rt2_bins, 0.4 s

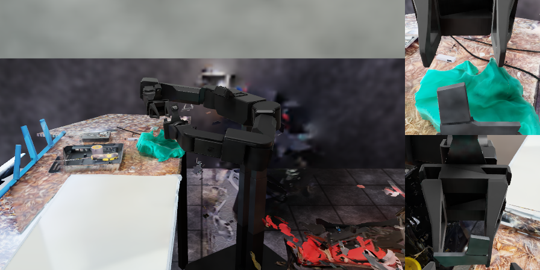R 514 -6 220, 17 97 -17, 98 -18 0, 44. L 515 48 183, -18 -97 -18, -98 18 1, 40. Base. Camera 1239 1411 709, -51 -79 -34, -84 55 0

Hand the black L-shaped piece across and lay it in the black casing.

0 129 144 127 128 128 131 143 128 128 128 128 128 128 161 128 128 128
